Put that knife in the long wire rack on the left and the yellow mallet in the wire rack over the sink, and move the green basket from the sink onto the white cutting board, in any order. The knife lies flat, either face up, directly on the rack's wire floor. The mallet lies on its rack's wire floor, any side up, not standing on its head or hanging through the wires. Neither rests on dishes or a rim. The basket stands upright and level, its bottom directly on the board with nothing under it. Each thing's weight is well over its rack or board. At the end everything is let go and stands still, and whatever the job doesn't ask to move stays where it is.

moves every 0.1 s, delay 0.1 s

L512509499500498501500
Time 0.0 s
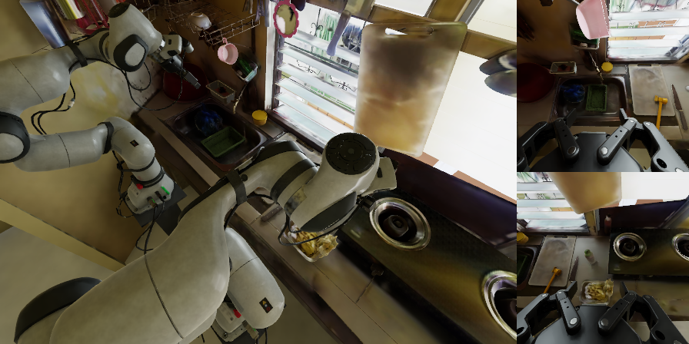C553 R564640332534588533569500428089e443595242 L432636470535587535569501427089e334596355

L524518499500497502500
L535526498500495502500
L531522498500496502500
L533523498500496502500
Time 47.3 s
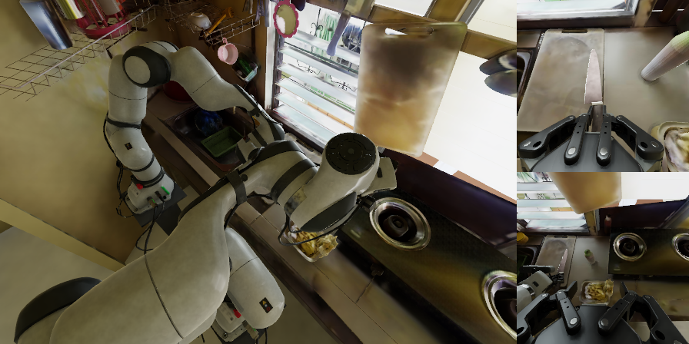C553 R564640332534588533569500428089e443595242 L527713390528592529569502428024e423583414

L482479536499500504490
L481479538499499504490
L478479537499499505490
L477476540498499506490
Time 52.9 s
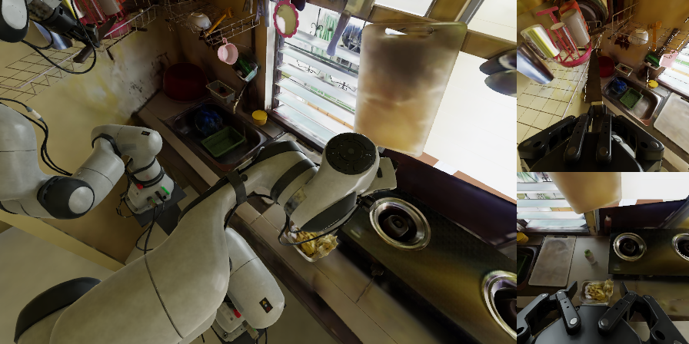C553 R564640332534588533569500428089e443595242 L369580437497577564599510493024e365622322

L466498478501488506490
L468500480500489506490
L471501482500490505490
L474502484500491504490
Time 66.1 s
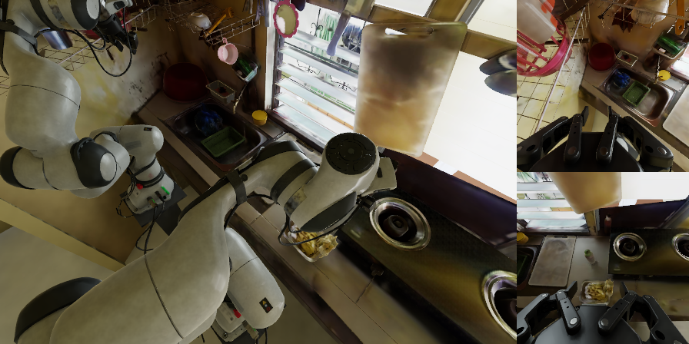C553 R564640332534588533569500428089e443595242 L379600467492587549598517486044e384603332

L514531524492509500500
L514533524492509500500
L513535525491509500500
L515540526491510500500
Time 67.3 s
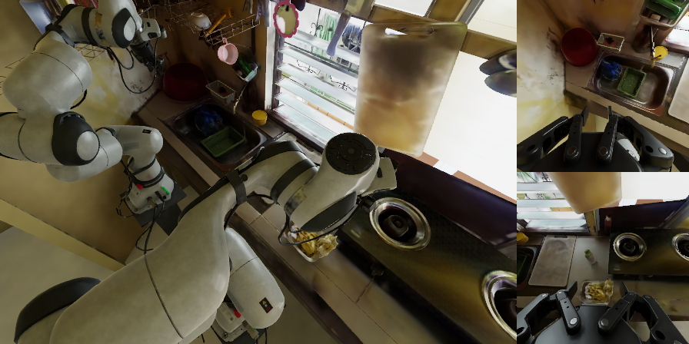C553 R564640332534588533569500428089e443595242 L391631483496594534590518460044e377590343

L512535518493506501500
L513537518493506502500
L514538517493506502500
L516543518493507503500e500474536
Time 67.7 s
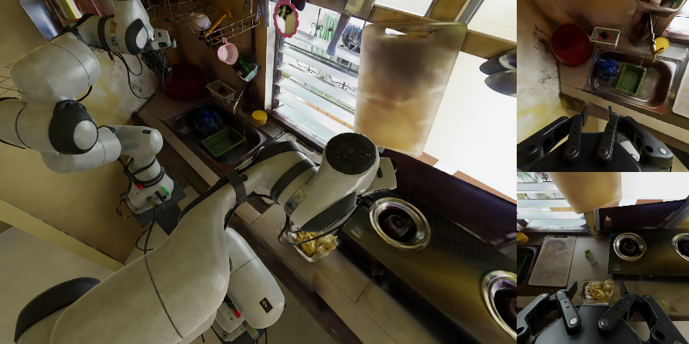C553 R564640332534588533569500428089e443595242 L395641487496595531587519454044e377585348

L513535515493505502500e500477533
L513537515493505503500
L513539516494505504500
L514544517494506505500
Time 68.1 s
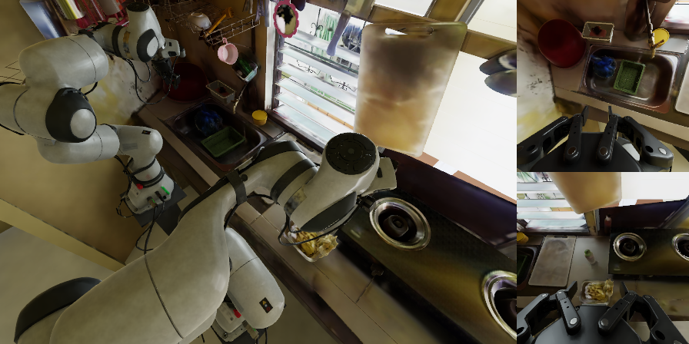C553 R564640332534588533569500428089e443595242 L400651489495596527584519448044e377581354

L510537514494504505500
L511538513494504505500
L513539513495504505500
L516544514495504506500
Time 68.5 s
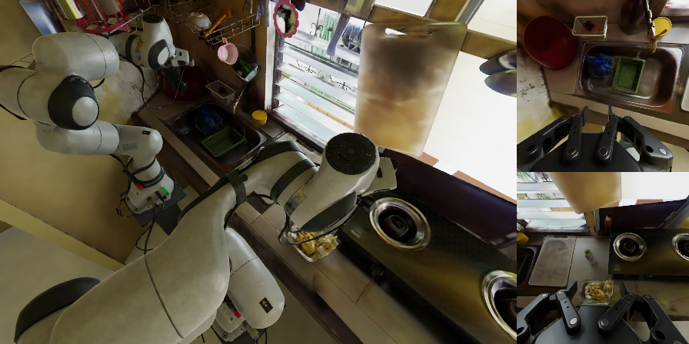C553 R564640332534588533569500428089e443595242 L405661492493597524579520443044e378576361

L513537511495502505500
L515539510495501504500
L517540510496501504500
L519544510496502505500
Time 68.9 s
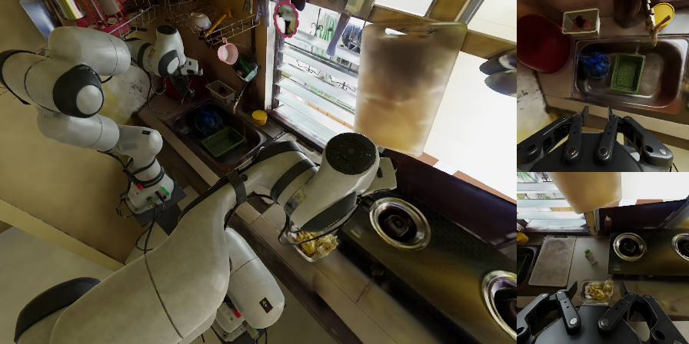C553 R564640332534588533569500428089e443595242 L410672494490597523575522438044e381573369

L515538508496501504500
L516540507496501503500
L517541507497501503500
L520544507497501504500
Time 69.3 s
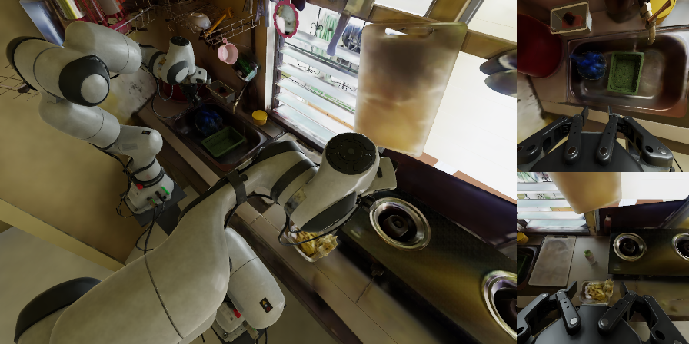C553 R564640332534588533569500428089e443595242 L416682494487597522572524435044e383570378

L515537506497500503500
L516539505497500503500
L517540506497500502500
L521543506497500502500
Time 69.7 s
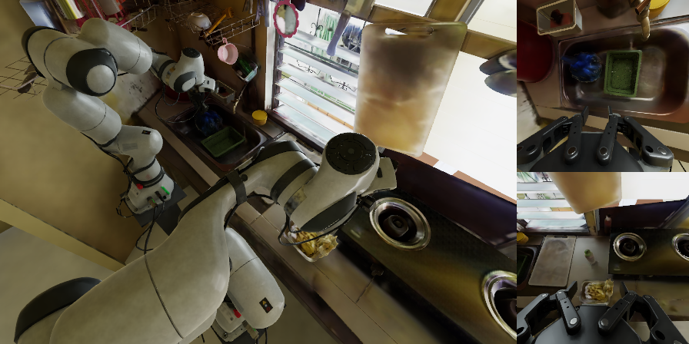C553 R564640332534588533569500428089e443595242 L423692494485596522568527432044e386569387

L518537506497500502500
L520538506497500501500
L523539506497500501500
L526543506497499501500
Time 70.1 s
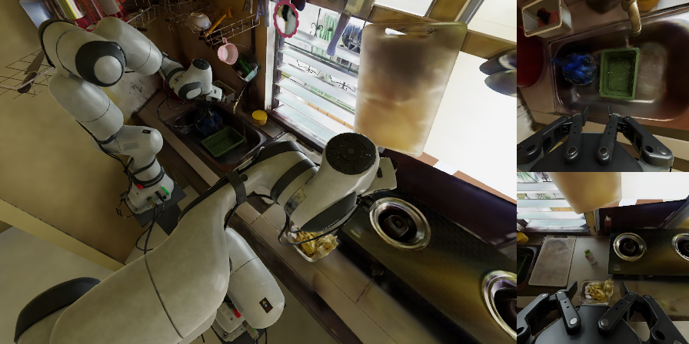C553 R564640332534588533569500428089e443595242 L428701492482596523565529430045e389568397

L522537506497499500500
L524539506496498499500
L525541506496499499500
L528545505497499499500
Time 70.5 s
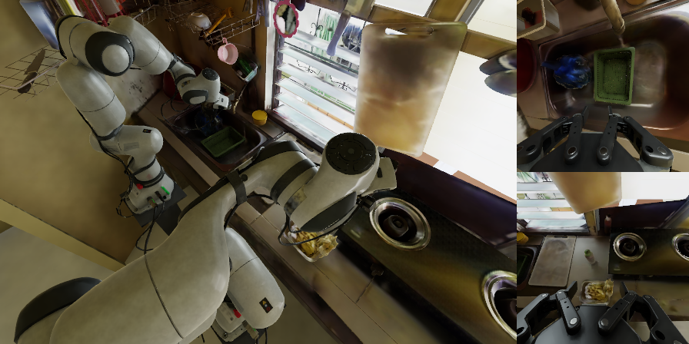C553 R564640332534588533569500428089e443595242 L434711491481595524563531428045e390569409

L524538505496498498500
L526541503496498498500
L527543503497498499500
L528546503498498499500
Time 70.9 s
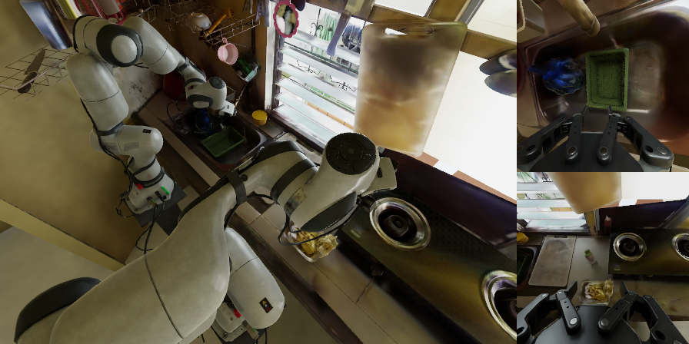C553 R564640332534588533569500428089e443595242 L442721490482595524561530427045e391573425

L522540503497497500500
L520543504497497501500
L519545506498497501500e520531547
L519547506499497502500e524534546
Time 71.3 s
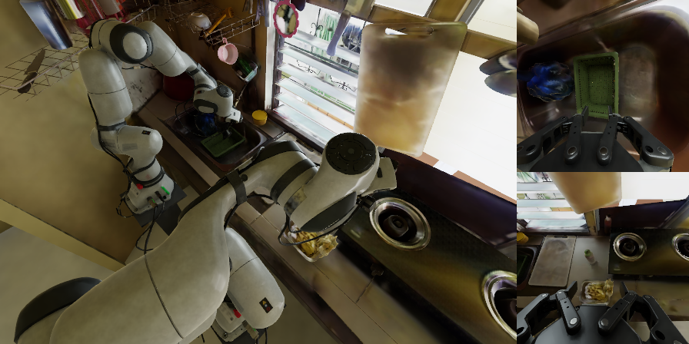C553 R564640332534588533569500428089e443595242 L449730488483596523561528426045e394578435

L516542505499497502500
L515540505499497502500
L510536507499496502500
L507533509499496502500
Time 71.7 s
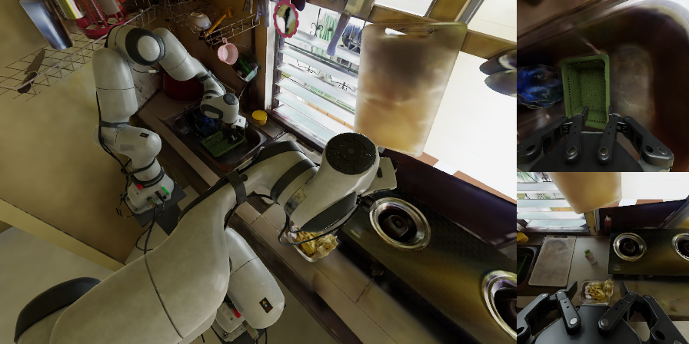C553 R564640332534588533569500428089e443595242 L455739486484596523560528425045e400584443

L505531509499496502500
L503528509500497502500
L501525509500497503500
L500523508500497503500
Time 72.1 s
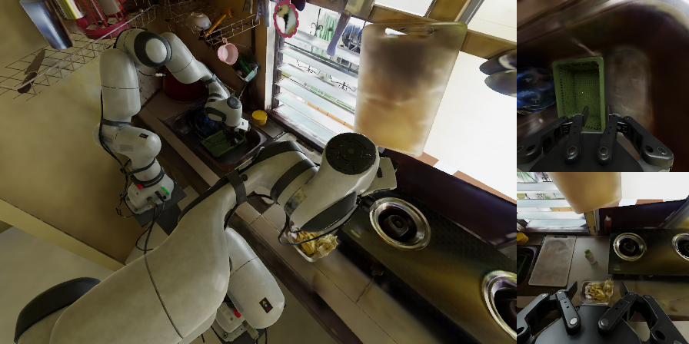C553 R564640332534588533569500428089e443595242 L458744486484596522561527425045e402588447

L499522508500496503500
L499522508501496502500
L499522508501496502500
L497520508500497502500
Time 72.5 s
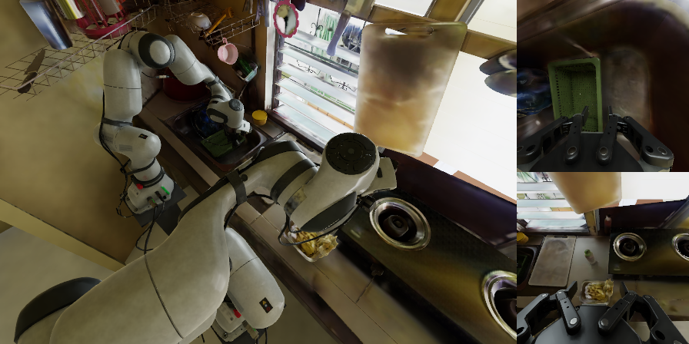C553 R564640332534588533569500428089e443595242 L460747486484596522561527425045e404590449

L496518508500497502500
L494515509500497502500
L494514509500497503500
L494513508500497503500
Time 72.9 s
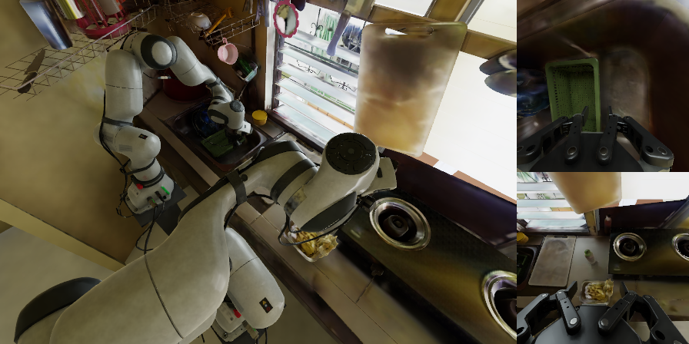C553 R564640332534588533569500428089e443595242 L461748486484596522561527425045e405592450

L494513508500497503500
L495513506500497502500
L497510504
L499506501
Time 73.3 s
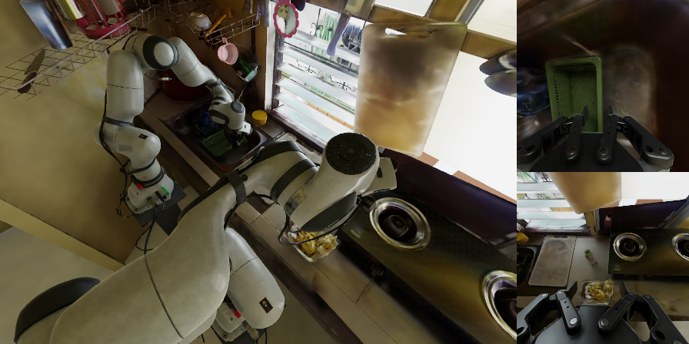C553 R564640332534588533569500428089e443595242 L459751488481596521562528427045e405594452

hold
L500497500
L500495500
L499495500
